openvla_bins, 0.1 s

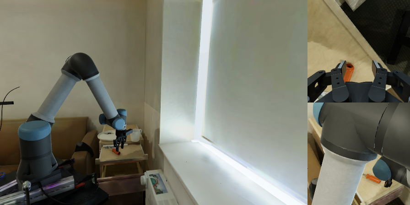R -259 349 1152, -8 98 17, -42 12 -90, 50. Camera 540, 2 -99 -13

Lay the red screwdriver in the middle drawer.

123 126 136 126 139 128 152
